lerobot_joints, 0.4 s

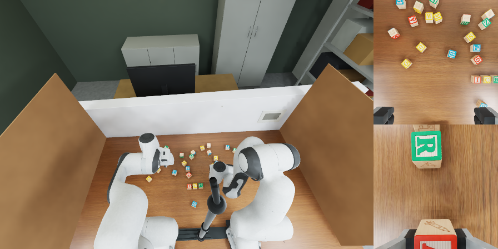R joints -5 20 12 -160 -67 177 30, 287 -116 39, -1 3 -100, 100 -3 -2, 30. L joints -1 -38 0 -159 0 119 45, 321 237 314, -4 0 -100, -2 -100 0, 78. Camera -62 59 1166, 63 -1 -78, -5 -100 -3
{"right_j1.pos": -4.7, "right_j2.pos": 19.6, "right_j3.pos": 12.5, "right_j4.pos": -160.2, "right_j5.pos": -67.1, "right_j6.pos": 177.3, "right_j7.pos": 30.4, "right_grip.pos": 38, "left_j1.pos": -1.1, "left_j2.pos": -37.7, "left_j3.pos": -0.1, "left_j4.pos": -159.3, "left_j5.pos": -0.3, "left_j6.pos": 119.2, "left_j7.pos": 44.8, "left_grip.pos": 100}

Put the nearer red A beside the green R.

{"right_j1.pos": -0.2, "right_j2.pos": 18.0, "right_j3.pos": 16.6, "right_j4.pos": -160.2, "right_j5.pos": -63.3, "right_j6.pos": 174.3, "right_j7.pos": 33.8, "right_grip.pos": 31, "left_j1.pos": -1.1, "left_j2.pos": -37.7, "left_j3.pos": -0.1, "left_j4.pos": -159.3, "left_j5.pos": -0.3, "left_j6.pos": 119.2, "left_j7.pos": 44.8, "left_grip.pos": 100}
